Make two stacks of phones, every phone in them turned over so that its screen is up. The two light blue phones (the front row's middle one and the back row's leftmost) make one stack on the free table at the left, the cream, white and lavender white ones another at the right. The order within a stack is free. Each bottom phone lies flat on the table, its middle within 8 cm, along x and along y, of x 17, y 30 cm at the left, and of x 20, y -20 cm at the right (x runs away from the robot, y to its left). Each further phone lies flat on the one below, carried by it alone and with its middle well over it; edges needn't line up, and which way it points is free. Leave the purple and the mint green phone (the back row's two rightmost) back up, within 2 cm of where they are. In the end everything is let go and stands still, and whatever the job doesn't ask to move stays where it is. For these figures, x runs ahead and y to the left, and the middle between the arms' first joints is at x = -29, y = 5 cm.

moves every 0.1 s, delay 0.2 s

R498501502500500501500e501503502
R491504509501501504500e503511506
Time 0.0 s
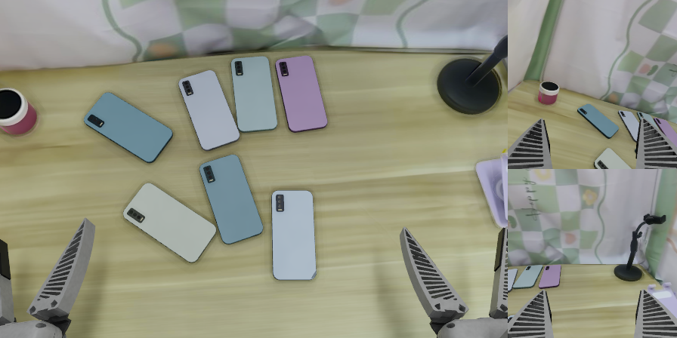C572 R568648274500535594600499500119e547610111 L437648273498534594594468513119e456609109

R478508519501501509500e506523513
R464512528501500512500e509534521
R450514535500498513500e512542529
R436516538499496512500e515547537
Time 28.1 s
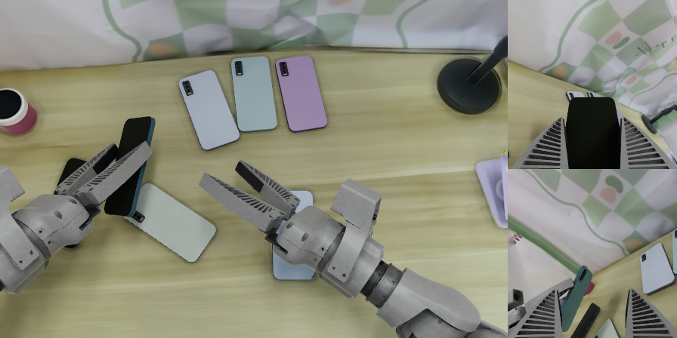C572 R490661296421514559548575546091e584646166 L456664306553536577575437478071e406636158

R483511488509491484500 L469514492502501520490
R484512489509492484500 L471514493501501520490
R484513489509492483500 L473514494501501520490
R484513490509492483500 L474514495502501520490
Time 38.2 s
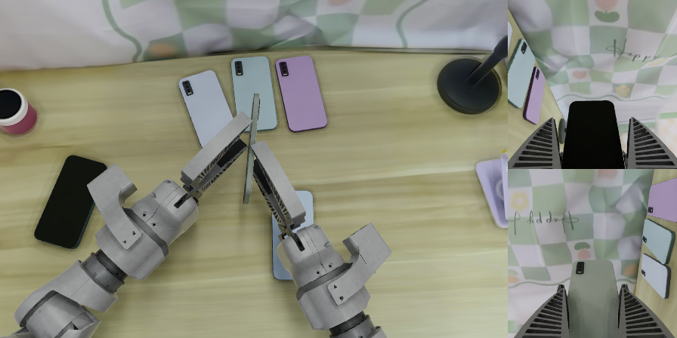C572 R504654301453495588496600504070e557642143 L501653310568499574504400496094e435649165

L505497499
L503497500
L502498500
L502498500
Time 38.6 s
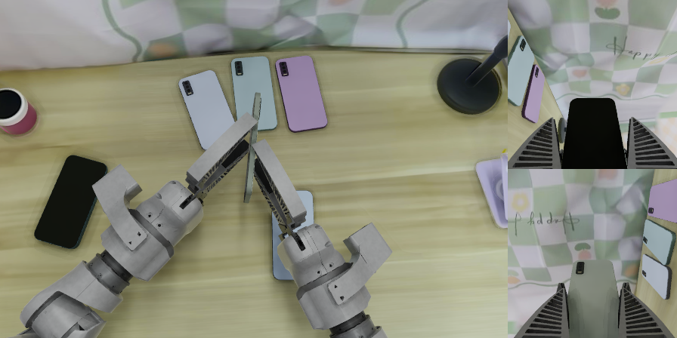C572 R504654302454494588496600504070e557642143 L502654310568499574504400496094e435649165

L502498500
L502498500
L501498500
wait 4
L502499500500500500460
L503500499500500500460
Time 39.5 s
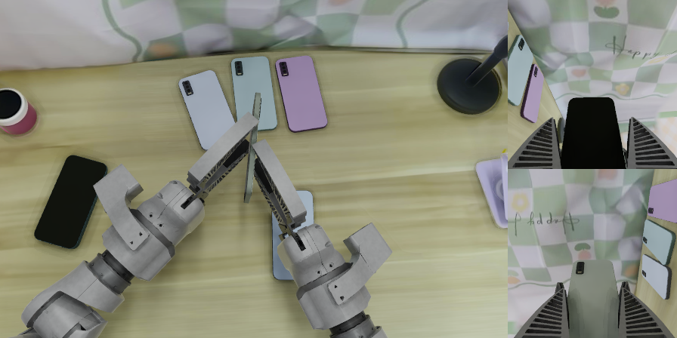C572 R504654302454494588496600504070e557642143 L502653310568499574504400495094e436649165

L502501500500500500477
L501499499500500499482
L501500499500500499482
L501500499500500500482
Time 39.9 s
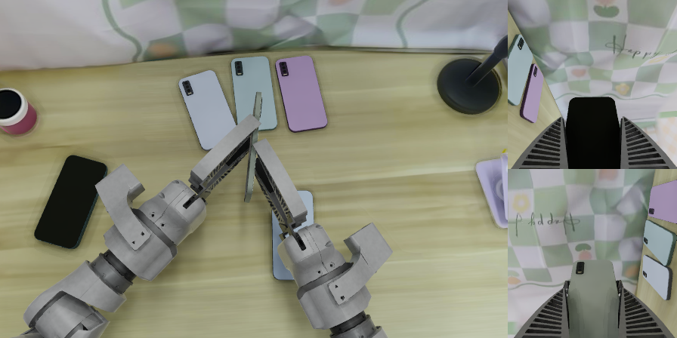C572 R504653302454494589496600505070e557642143 L503653310567499574504400495072e436649165

hold
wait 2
R500500500500500500526
R500500500500500500526
R500500500500500500521
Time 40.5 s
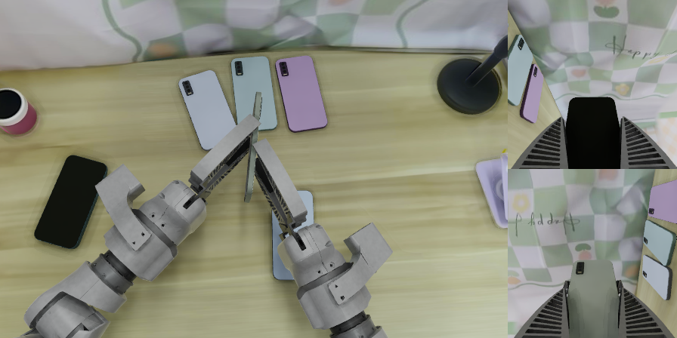C572 R504653302454494589496600504075e557642143 L503653310567499574504400495072e436649165

hold
hold
hold
hold
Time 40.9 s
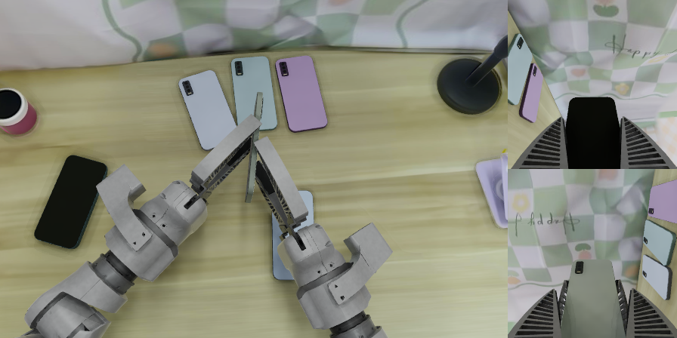C572 R504653302454494589496600504095e557642143 L503653310567499574504400495072e436649165

R507500499
R513500498
R522500493 L501501501501501503490
R526498487500500500500 L501503501503501506490
R529497482499501500500 L504504502505502511490
R529497479 L508503503507502513490
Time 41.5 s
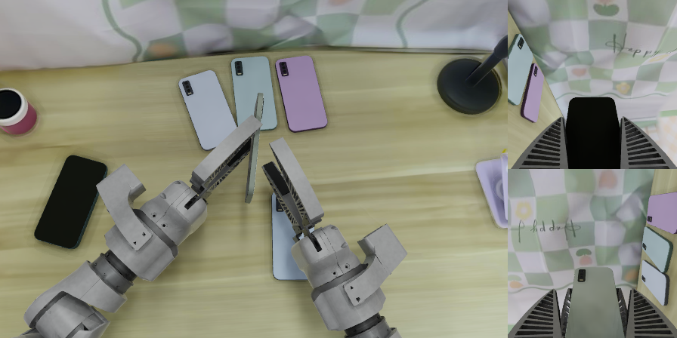C572 R511653301454494589496600504095e559641142 L503654310568500573506400494072e436649165

R523498481 L506500504506501511490
R523498480499500499500 L506500504505501511490
R527496479499500500500 L509502504505501512490
R529496477498500500500 L511503505506501512490
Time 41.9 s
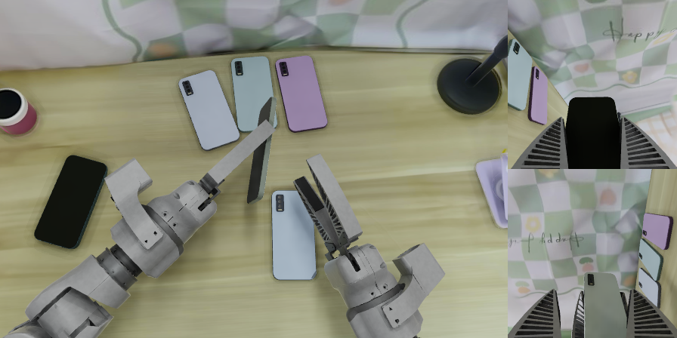C572 R523652294456495590496600504095e565636135 L507656310570508571524404486072e433649167

R515499484 L505501504504500507490
R515498484 L506500504504500507490
R524495481500501501500 L511503504504500510490
R529495477 L514503504505500511490
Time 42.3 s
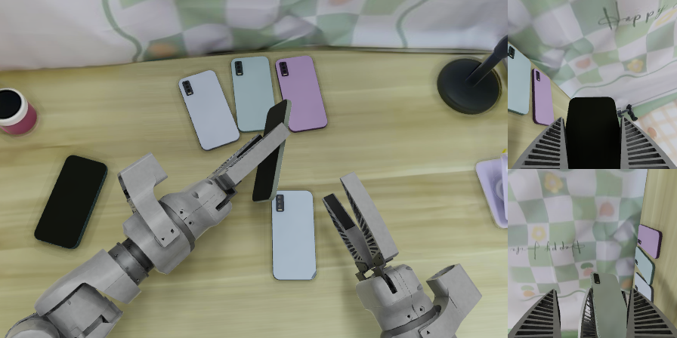C572 R533650288456496590496600502095e570631129 L511658310570513571537409481072e431649169

R517498483 L508500505504500507490
R516498483 L510501505504500508490
R524495481499500500500 L515504505504500511490
R527496478 L518503505505501512490
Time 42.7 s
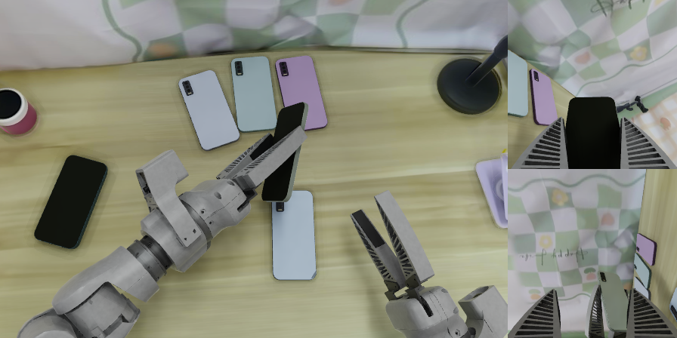C572 R543649281458496591495600502095e574626123 L517660311568519571548416476072e431649172

R526496477498500500500 L519505506505501514490
R527497477 L523506506506501515490
R519498482 L518502506505500511490
R512500487 L519504506505500512490
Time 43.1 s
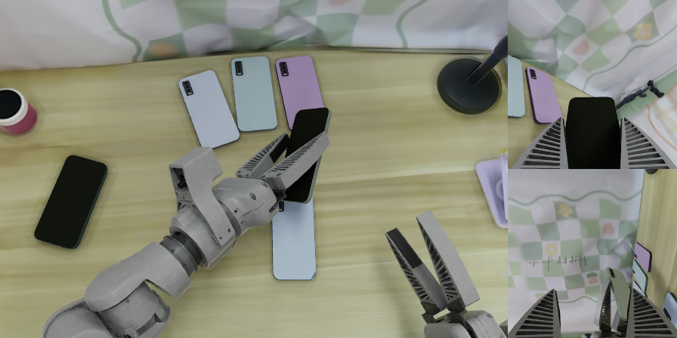C572 R553646274459497591495600501095e577620119 L525664312566527570561427471072e432650176

R510499490 L526508506505501516490
R506500494 L530509507505501518490
R502501497 L529512507505501519490
L529513506504502519490
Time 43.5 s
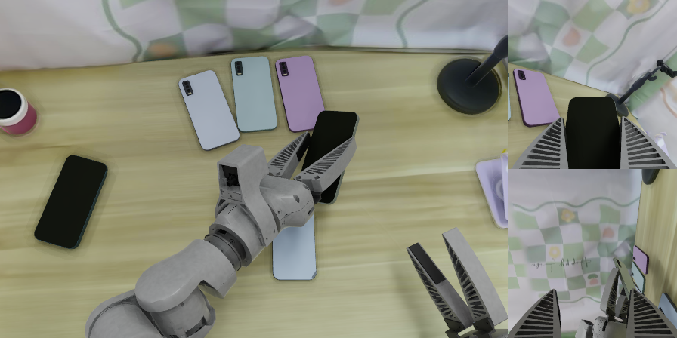C572 R559646270458498591495600500095e579616117 L536668313559538571577446466072e437650185

L528513506504502519490
L525513506504502520490
L523514506503502520490
L520514506503503519490
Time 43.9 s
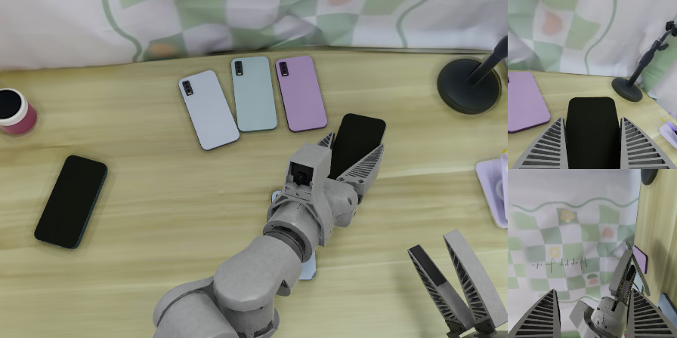C572 R559646269458498591495600500095e579616117 L548675314549549572587471461072e445649197

L517513505502503518490
L509507505502502512490e519492517
L507506504501501508490
L506511502501501506490
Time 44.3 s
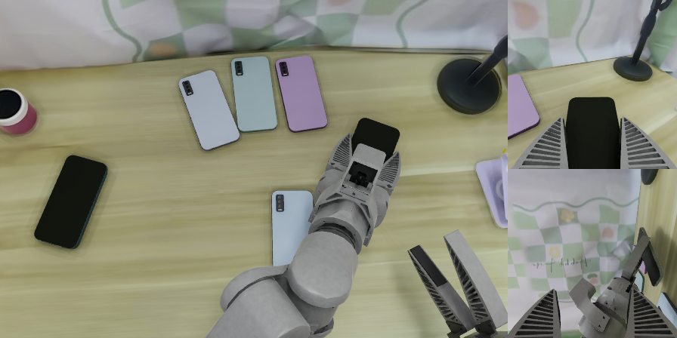C572 R559646269458498591495600500095e580616117 L554680315539558572590493457072e454646207

L506511501501501506490
L501508503501500503490
L501506503
L500506503
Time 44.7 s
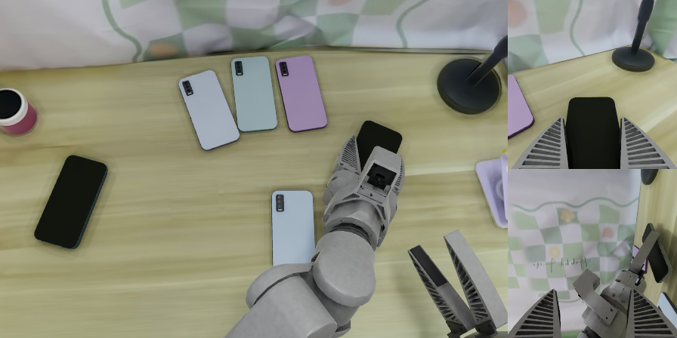C572 R559646269458498591495600500095e580616117 L556684315535560571590499456072e457644210

L500506502e495499506
L499505502e494498506
L499505503
L500505502
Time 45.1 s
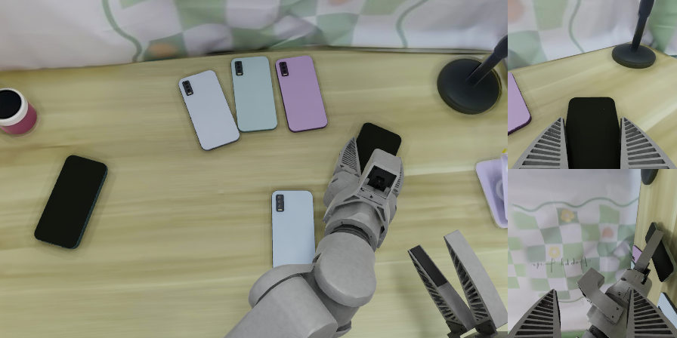C572 R559646269458498591495600500095e580616117 L556687315535560572590500456072e457644210

L501503501
hold
hold
hold
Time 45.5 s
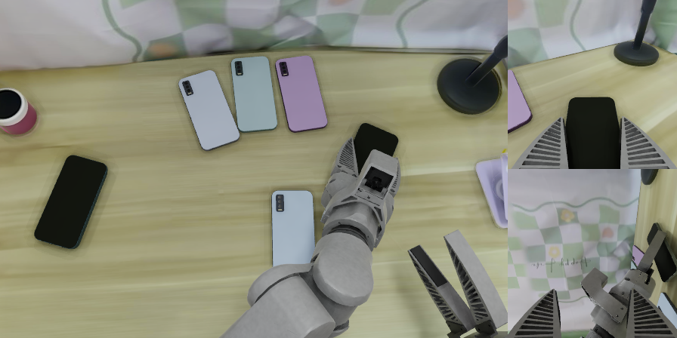C572 R559646269458498591495600500095e580616117 L555688315535560572590500457072e456644211

hold
hold
hold
L500500500500500500514
